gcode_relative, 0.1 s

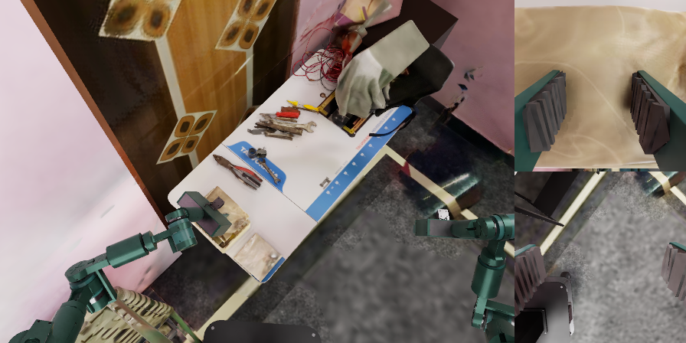R 443 -453 232, 26 0 -97, -1 -100 0, 80. L 497 170 108, 35 -30 -89, -65 -76 0, 40. Camera 71 48 1430, 40 1 -92, 6 -100 2

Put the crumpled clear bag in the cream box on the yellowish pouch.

T2 G91 G1 X-1.5 Y0.4 Z-1.3 A0.0 B0.0 C0.0 S0.0
